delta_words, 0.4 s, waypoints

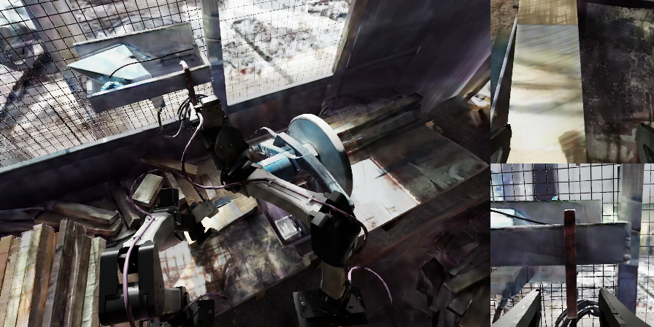R -133 410 538, -41 -32 86, 90 0 43, 39. L -136 793 363, 61 73 31, 50 -6 -86, 88. Camera 875, -1 78 63, 100 2 0

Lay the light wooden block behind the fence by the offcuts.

R right 18 down 16 near 25 tipnear 5 cw 1 tipright 2 open 1 L right 6 down 4 away 26 tipaway 3 ccw 2 tipleft 1 open 1
